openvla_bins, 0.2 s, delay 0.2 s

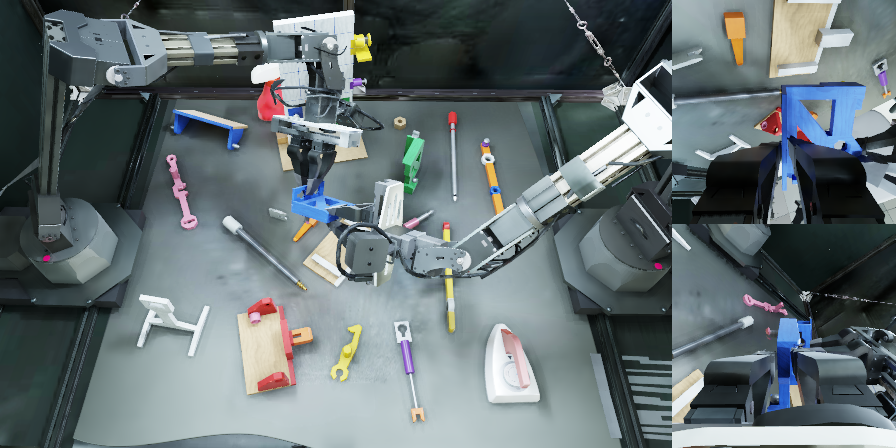R -7 -11 776, -83 -25 51, 9 -95 -31, 10. L -47 -59 823, -10 95 29, 83 24 -50, 3. Camera 810, -1 -54 -84

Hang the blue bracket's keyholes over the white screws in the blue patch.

129 128 128 128 128 128 0 128 128 128 128 128 128 81
